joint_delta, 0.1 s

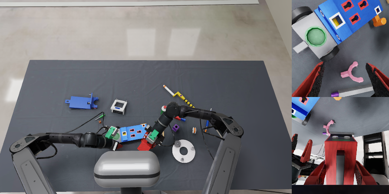R joints 30 145 -70 34 -66 -81, 305 -64 189, -54 54 -65, -61 -78 -14, 52. L joints -21 138 -42 33 68 -72, 322 108 115, 14 -41 -90, -45 -84 31, 62. Camera 65 -30 1208, 45 -3 -89, -3 -100 2

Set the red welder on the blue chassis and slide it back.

R515492519451507572459 L527494528569508424501
